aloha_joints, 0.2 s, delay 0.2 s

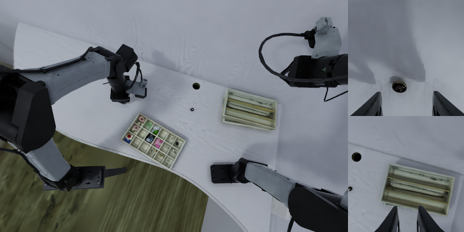R joints -14 76 98 -84 -5 -11, 269 -359 313, 47 -2 -88, -3 -100 1, 20. L joints -28 116 81 -57 -2 61, 323 146 30, -1 4 -100, -100 -2 1, 48. Camera 43 -16 668, 29 -8 -95, -2 -100 7
[-0.488, 2.018, 1.410, -0.990, -0.037, 1.070, 0.49, -0.241, 1.330, 1.704, -1.470, -0.088, -0.190, 0.20]

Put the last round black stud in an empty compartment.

[-0.483, 2.011, 1.412, -0.973, 0.000, 1.076, 0.48, -0.241, 1.330, 1.704, -1.470, -0.088, -0.190, 0.20]
